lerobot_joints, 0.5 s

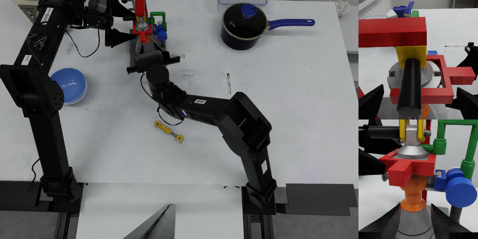R joints 48 121 73 45 34 -1, 457 64 113, 96 26 -8, 26 -97 1, 36. L joints -2 133 126 -60 68 68, 496 109 163, 8 -93 -35, -100 -8 -2, 75. Camera -10 -33 769, 31 -1 -95, 1 -100 1
{"right_j1.pos": 48.4, "right_j2.pos": 120.8, "right_j3.pos": 73.0, "right_j4.pos": 45.5, "right_j5.pos": 33.6, "right_j6.pos": -1.1, "right_grip.pos": 41, "left_j1.pos": -2.4, "left_j2.pos": 133.4, "left_j3.pos": 126.4, "left_j4.pos": -59.7, "left_j5.pos": 67.8, "left_j6.pos": 67.5, "left_grip.pos": 86}

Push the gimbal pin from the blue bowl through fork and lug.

{"right_j1.pos": 48.4, "right_j2.pos": 120.9, "right_j3.pos": 73.0, "right_j4.pos": 45.5, "right_j5.pos": 33.6, "right_j6.pos": -1.1, "right_grip.pos": 41, "left_j1.pos": -3.1, "left_j2.pos": 132.5, "left_j3.pos": 125.5, "left_j4.pos": -57.9, "left_j5.pos": 66.4, "left_j6.pos": 65.8, "left_grip.pos": 64}
